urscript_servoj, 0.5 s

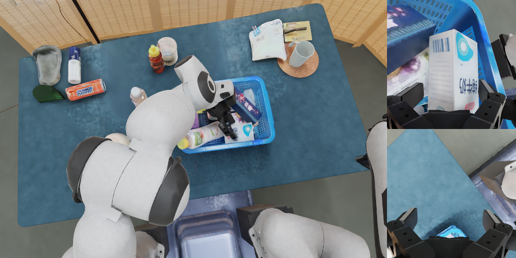R joints -24 -53 -13 -150 -10 98 55, 213 -441 369, 1 0 -100, -76 65 -1, 85. L joints -29 31 -3 -112 -48 115 48, 378 -164 84, -56 -47 -68, -82 20 54, 72. Camera 152 25 1044, 25 -4 -97, -16 -99 0
servoj([-0.4259, -0.9228, -0.2195, -2.6213, -0.1778, 1.7127, 0.9544]) # right
rq_move(0) # right
servoj([-0.5128, 0.5474, -0.0572, -1.9555, -0.8429, 2.0095, 0.8404]) # left
rq_move(39) # left

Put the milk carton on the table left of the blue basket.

servoj([-0.5101, 0.5387, -0.0583, -1.9655, -0.8428, 2.0100, 0.8444]) # left
rq_move(159) # left
